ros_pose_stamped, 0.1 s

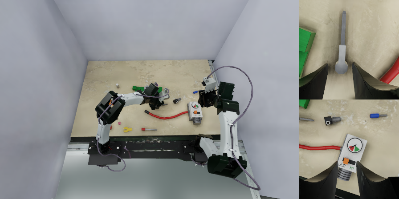R 240 -305 215, 68 25 -69, 35 -94 -1, 30. L 302 -47 18, 16 -58 -80, -96 -28 1, 42. Camera -163 8 966, 48 0 -88, -1 -100 -1
right_pose: {position: {x: 0.2397, y: -0.3049, z: 0.2147}, orientation: {x: -0.906, y: -0.160, z: -0.386, w: 0.071}}
right_gripper: {position: 0.0298}
left_pose: {position: {x: 0.3021, y: -0.0465, z: 0.0180}, orientation: {x: 0.758, y: -0.569, z: 0.253, w: 0.196}}
left_gripper: {position: 0.0421}

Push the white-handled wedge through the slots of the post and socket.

right_pose: {position: {x: 0.2397, y: -0.3048, z: 0.2149}, orientation: {x: -0.905, y: -0.161, z: -0.386, w: 0.071}}
right_gripper: {position: 0.0295}
left_pose: {position: {x: 0.3009, y: -0.0505, z: 0.0218}, orientation: {x: 0.756, y: -0.570, z: 0.255, w: 0.199}}
left_gripper: {position: 0.0417}
